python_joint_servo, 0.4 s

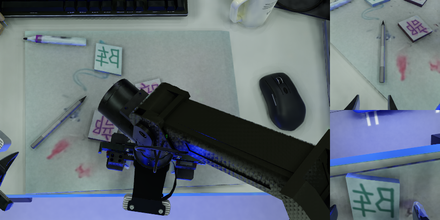R joints 48 108 72 -53 2 -124, 226 -57 32, 0 -2 -100, 13 99 -2, 72. L joints -12 49 13 -1 23 20, 237 183 70, 59 -54 -60, -67 -74 1, 27. Camera -2 -1 874, 37 -9 -93, -1 -100 9
right.servo_j([0.845, 1.881, 1.254, -0.925, 0.030, -2.160])
right.gripper.move(0.072)
left.servo_j([-0.205, 0.855, 0.219, -0.025, 0.399, 0.342])
left.gripper.move(0.027)

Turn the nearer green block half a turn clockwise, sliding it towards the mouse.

right.servo_j([0.837, 1.888, 1.207, -0.856, 0.028, -2.168])
right.gripper.move(0.071)
